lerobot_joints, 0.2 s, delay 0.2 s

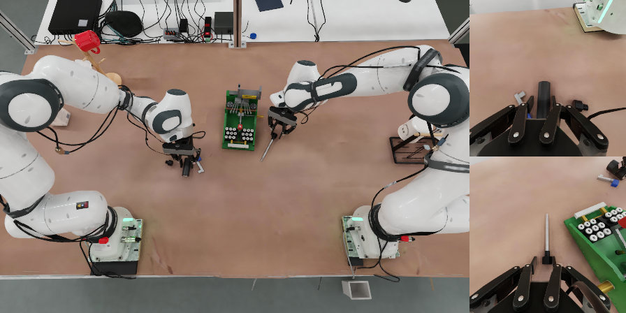R joints -2 38 36 -116 0 134 -121, 408 -171 27, -39 21 -90, 48 88 -1, 39. L joints 9 30 -46 -137 8 132 142, 256 244 28, -50 4 -86, 9 100 0, 46. Camera -88 20 1054, 35 1 -94, 0 -100 -1
{"right_j1.pos": -2.3, "right_j2.pos": 38.2, "right_j3.pos": 35.9, "right_j4.pos": -115.9, "right_j5.pos": 0.3, "right_j6.pos": 133.9, "right_j7.pos": -120.8, "right_grip.pos": 44, "left_j1.pos": 9.3, "left_j2.pos": 30.0, "left_j3.pos": -45.9, "left_j4.pos": -136.9, "left_j5.pos": 7.8, "left_j6.pos": 132.0, "left_j7.pos": 141.9, "left_grip.pos": 52}

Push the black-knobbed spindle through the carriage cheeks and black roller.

{"right_j1.pos": -1.8, "right_j2.pos": 40.2, "right_j3.pos": 35.7, "right_j4.pos": -114.5, "right_j5.pos": -0.3, "right_j6.pos": 134.5, "right_j7.pos": -120.8, "right_grip.pos": 43, "left_j1.pos": 8.5, "left_j2.pos": 30.0, "left_j3.pos": -45.1, "left_j4.pos": -137.6, "left_j5.pos": 8.2, "left_j6.pos": 133.0, "left_j7.pos": 141.6, "left_grip.pos": 52}
